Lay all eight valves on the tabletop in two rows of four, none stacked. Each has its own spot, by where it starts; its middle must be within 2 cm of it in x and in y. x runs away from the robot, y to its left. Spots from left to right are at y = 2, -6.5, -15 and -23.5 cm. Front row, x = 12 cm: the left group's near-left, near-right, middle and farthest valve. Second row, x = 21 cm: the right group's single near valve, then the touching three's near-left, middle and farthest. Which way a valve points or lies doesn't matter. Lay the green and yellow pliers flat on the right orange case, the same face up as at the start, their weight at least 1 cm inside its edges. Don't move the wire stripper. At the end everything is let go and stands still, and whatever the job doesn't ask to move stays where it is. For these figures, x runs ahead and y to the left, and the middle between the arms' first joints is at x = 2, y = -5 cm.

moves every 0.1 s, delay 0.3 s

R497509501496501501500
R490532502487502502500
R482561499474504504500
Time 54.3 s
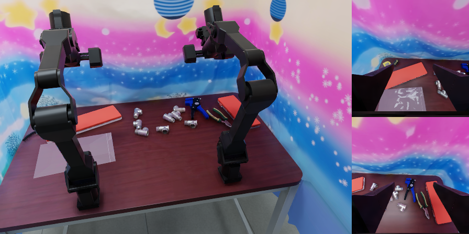C535 R529606489487566574598497520085 L415602464482563576598501522087

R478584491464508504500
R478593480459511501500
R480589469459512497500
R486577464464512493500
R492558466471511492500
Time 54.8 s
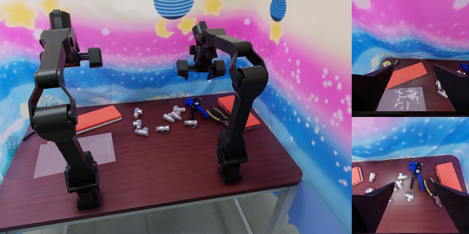C535 R522632487489589544599507511085 L415602464482563576598501522086

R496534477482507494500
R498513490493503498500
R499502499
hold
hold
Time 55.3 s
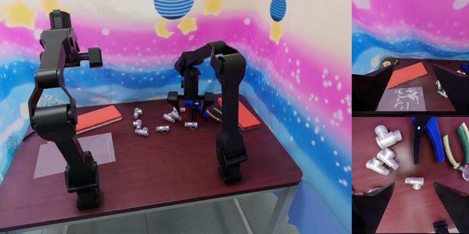C535 R517661472502600498600498492085 L415602464482563576598501522086

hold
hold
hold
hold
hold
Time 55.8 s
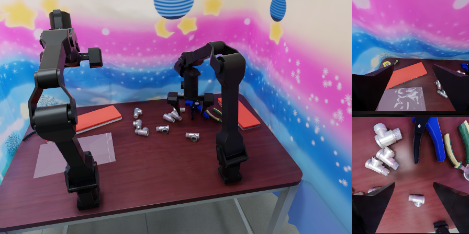C535 R517661472502600497600498491085 L415602464482563576598501522086

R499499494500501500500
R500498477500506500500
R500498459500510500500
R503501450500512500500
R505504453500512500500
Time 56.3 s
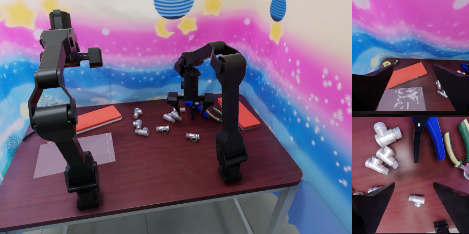C535 R517661470502600498599498490085 L415602464482563576598501522086

R505504468500509500500
R502502486500504500500
R500499497
hold
hold
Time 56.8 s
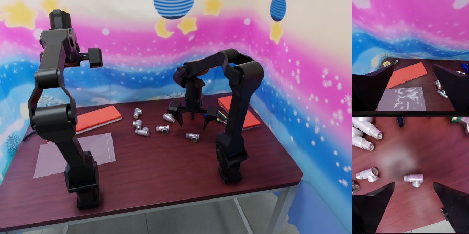C535 R518661450502600498596498473085 L415602464482563576598501522086

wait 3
R500505500500500500485
R500509501499500500485
R500510501
R500510500500499500505
R500509499
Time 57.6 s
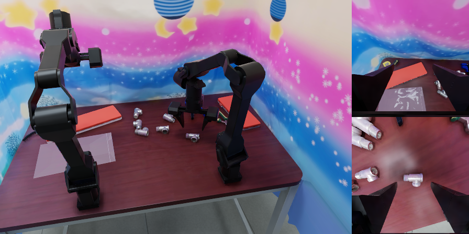C535 R518662450502600498596498473069 L415602464482563576598501522086

R500508500
R500507500
R500507500
R500506500
R500505500
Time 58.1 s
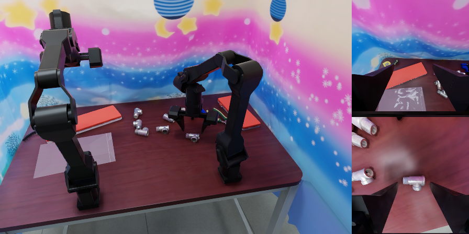C535 R518666450502600498596498474070 L415602464482563576598501522086

R500505500
R500505500
R500505500
R500505500
R500505500
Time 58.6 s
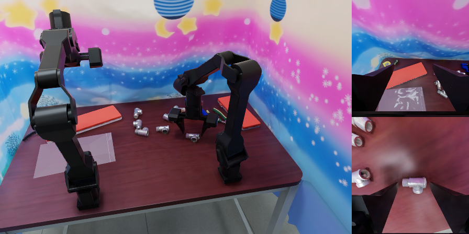C535 R518669450502600498596498474070 L415602464482563576598501522086

R500505500
R500504501
R500505500
R500505500500499500500
R500503500
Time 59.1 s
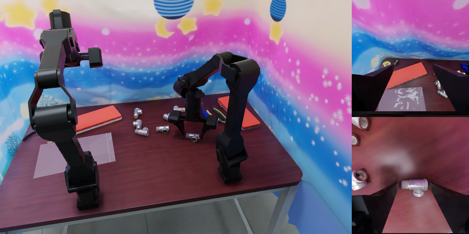C535 R518671450502600498596498474070 L415602464482563576598501522086

hold
hold
hold
hold
hold
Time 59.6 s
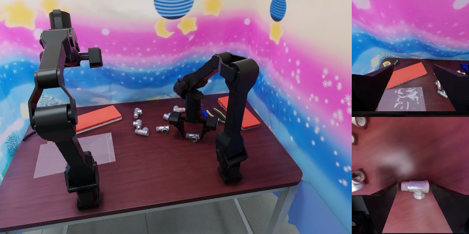C535 R518673450502600498597498474070 L415602464482563576598501522086

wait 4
R500500500500500500460
R500500500500500500460
R500500500500500500460
R500500500500500500460
R500500500500500500460
R501500499500500500460
R500494500
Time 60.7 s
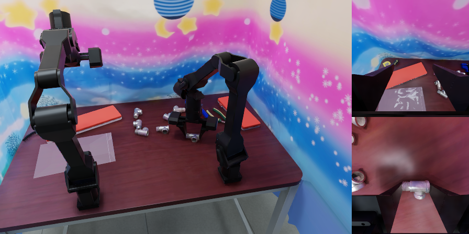C535 R518673450502600498597498474050 L415602464482563576598501522086

R500488500
R500484501
R500485500
R500485500
R500486501
